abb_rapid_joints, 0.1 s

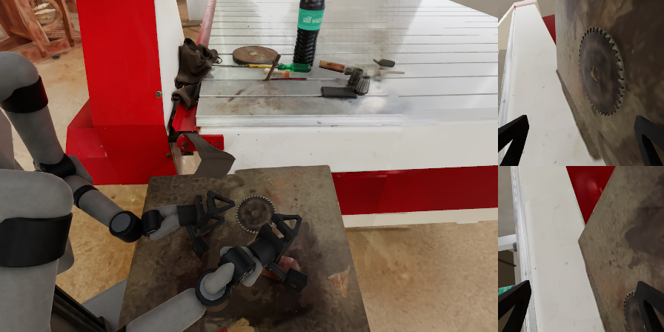R joints 27 37 20 -125 132 8 19, 479 -309 57, 96 15 -25, -26 8 -96, 90. L joints 8 10 -69 -99 -113 48 -28, 397 -142 9, 92 -24 -30, -23 28 -93, 89. Camera 194 -525 599, 43 58 -69, 82 -57 2
T_ROB_R: MoveAbsJ [27.5,37.1,20.1,-125.1,132.2,8.4,18.8], vmax, fine, tool0;
T_ROB_R: g_MoveTo 89.6;
T_ROB_L: MoveAbsJ [8.2,10.4,-68.8,-99.3,-112.5,48.3,-28.2], vmax, fine, tool0;
T_ROB_L: g_MoveTo 89.2;

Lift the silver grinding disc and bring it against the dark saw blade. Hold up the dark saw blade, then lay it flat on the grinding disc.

Stop;
